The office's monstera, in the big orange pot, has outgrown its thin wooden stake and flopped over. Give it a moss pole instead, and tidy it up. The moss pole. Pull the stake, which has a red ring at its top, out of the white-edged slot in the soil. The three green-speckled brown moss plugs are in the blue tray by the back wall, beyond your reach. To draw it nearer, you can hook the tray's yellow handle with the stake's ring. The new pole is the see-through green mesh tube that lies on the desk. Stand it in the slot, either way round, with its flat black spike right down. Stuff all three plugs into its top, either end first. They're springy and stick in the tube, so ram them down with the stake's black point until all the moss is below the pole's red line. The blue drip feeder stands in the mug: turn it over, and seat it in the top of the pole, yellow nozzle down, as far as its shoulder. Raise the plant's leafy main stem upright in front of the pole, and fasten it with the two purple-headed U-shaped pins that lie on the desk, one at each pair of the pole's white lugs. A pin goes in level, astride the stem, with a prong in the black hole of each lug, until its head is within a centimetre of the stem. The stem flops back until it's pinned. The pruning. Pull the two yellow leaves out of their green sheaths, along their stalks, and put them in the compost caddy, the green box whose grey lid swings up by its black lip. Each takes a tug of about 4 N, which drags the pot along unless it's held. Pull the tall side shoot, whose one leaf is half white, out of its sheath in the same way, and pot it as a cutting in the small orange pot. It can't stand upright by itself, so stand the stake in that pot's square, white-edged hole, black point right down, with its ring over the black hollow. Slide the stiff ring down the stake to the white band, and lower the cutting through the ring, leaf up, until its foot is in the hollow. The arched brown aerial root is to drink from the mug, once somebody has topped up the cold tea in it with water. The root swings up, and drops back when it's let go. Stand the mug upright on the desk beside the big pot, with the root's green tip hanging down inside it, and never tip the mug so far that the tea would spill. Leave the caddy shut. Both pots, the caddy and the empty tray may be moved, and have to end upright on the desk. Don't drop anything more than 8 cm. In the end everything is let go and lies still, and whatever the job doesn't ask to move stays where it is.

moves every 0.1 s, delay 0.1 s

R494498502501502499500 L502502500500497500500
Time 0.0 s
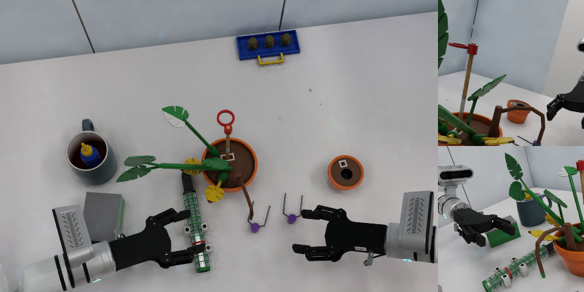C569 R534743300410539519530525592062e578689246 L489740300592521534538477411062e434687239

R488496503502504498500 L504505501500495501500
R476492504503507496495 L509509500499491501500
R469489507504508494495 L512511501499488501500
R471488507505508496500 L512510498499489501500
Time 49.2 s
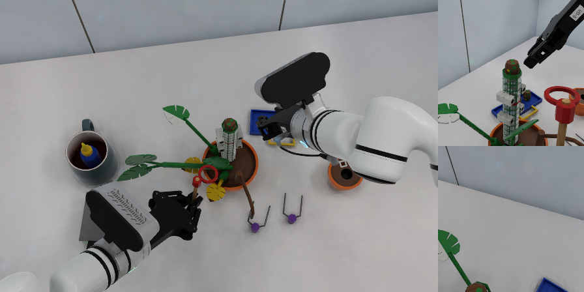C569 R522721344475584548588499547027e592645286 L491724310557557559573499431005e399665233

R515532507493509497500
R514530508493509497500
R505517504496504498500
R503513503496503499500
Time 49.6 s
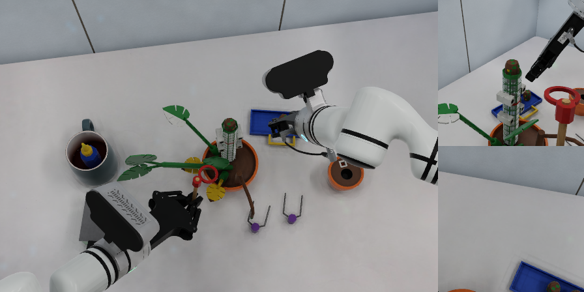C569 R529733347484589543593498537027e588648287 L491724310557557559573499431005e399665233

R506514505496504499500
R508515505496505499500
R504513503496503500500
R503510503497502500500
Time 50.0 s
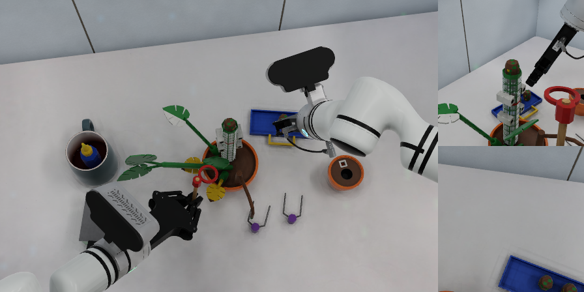C569 R532739349488592538595499532027e585650288 L491724310557557559573499431005e399665233

R501507503498502500500
R500505502498502500500
R500504502
R500504502
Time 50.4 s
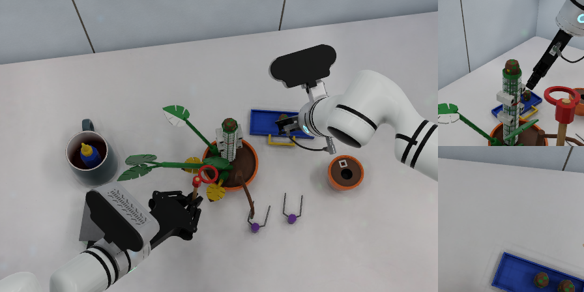C569 R534741350489593536596499529027e583651288 L491724310557557559573499431005e399665233

R500504501499501500500
R501504501
R501503501498501500500
R500502501
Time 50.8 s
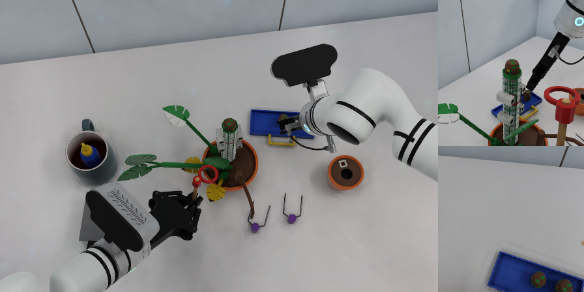C569 R535743351490593535596500528027e582651288 L491724310557557559573499431005e399665233

hold
R498499500
R498499501
R498499501
hold
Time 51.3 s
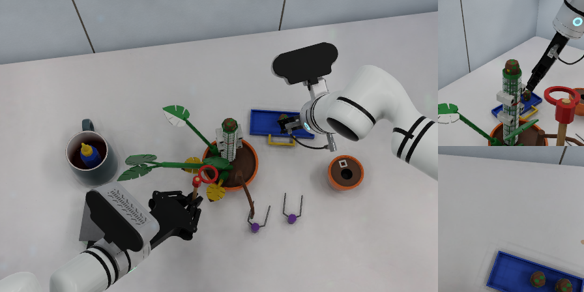C569 R535743351490593534596500528027e581652288 L491724310557557559573499431005e399665233

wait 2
R498504503503500501500
R498508505506500501500
R498517508510500502500
R497521512513500504500
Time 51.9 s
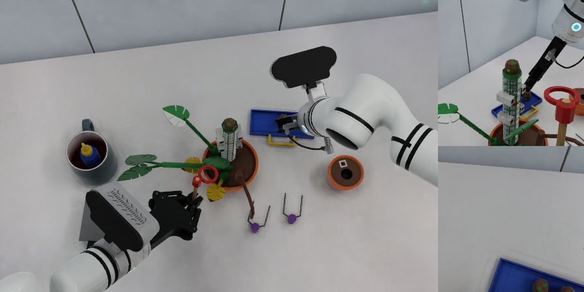C569 R533746354488590543596500527027e582654287 L491724310557557559573499431005e399665233

R499517506508500503500
R499515504505500501500
R498513507505500501500
R499514505504500501500
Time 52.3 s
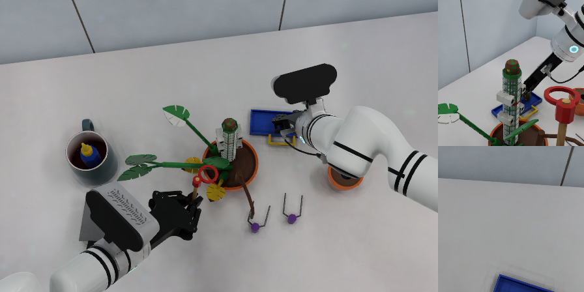C569 R532752357485584552596500527027e583660283 L491724310557557559573499431005e399665233

R500509503503500501500
R500508502
R500508503
R500507503
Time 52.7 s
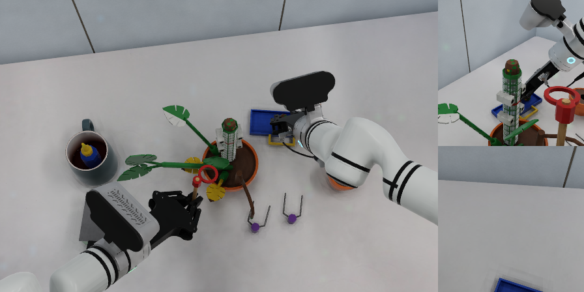C569 R532755359485583554596500527027e581663282 L491724310557557559573499431005e399665233

R498505503
R498505502
R499503501
R499503501
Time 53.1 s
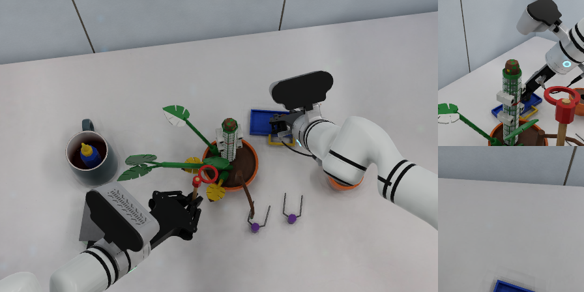C569 R531757360484582554596500527027e579664282 L491724310557557559573499431005e399665233

R500504502
R500503501
R499501500501500500473
R500501500501500500473
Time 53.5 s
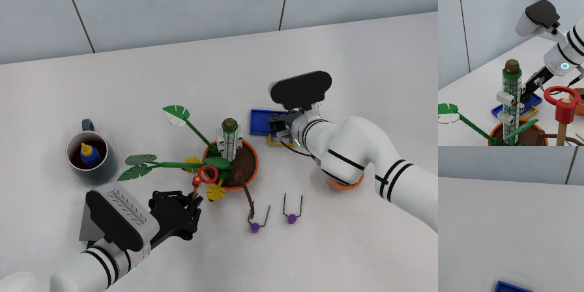C569 R531757361484582555596500527018e578664282 L491724310557557559573499431005e399665233

R500502499500500500482
R501501499500500500482
R502501499500500500482
R502501500
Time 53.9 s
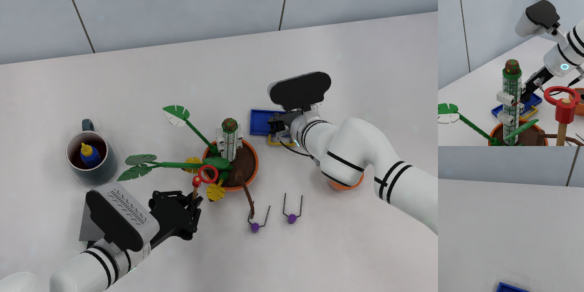C569 R531757361484582555596500527018e578665282 L491724310557557559573499431005e399665233

R502501500
R502501500
R502501500
R502501500
R502501500
R502501500
R502501500
R502497499
R502494498
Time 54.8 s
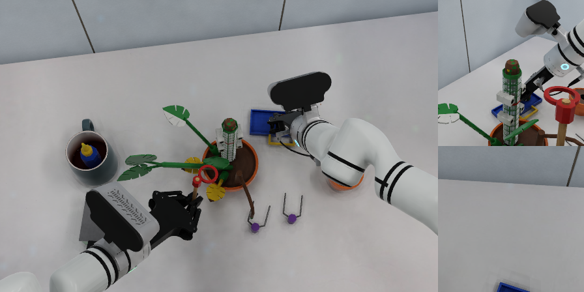C569 R531757360484582555596501527018e579664282 L491724310557557559573499431005e399665233

R501485498
R501478498
R498469495504501498490
R495465491506502495490
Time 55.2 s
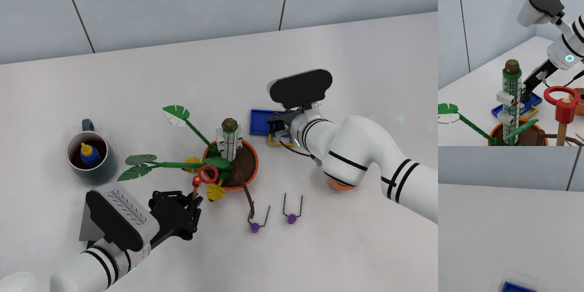C569 R530749358485581556597500526018e582662283 L491724310557557559573499431005e399665233

R488459487505498493490
R484454485504496492490
R480450488502491494490
R479450489499487496490e501474513
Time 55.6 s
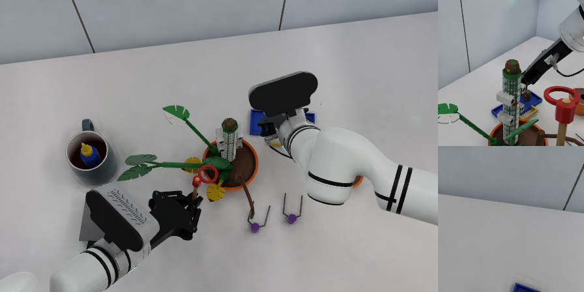C569 R523733351489580558594490533019e582656286 L491724310557557559573499431005e399665233

R480448492497486498490e505470512
R478449492495484500490
R476451492496484503490
R474453491497484505490
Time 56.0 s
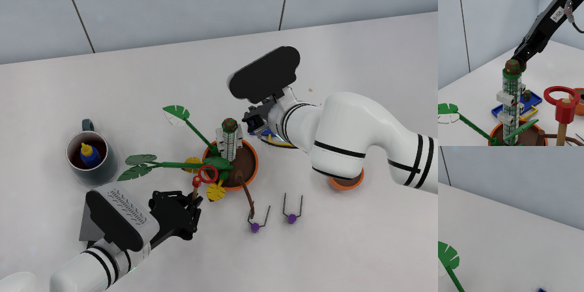C569 R514713346476584549584492554019e584645290 L491724310557557559573499431005e399665233

R478469489499487504490
R485482492500492504490
R490491492500494503490
R492492494501496502490
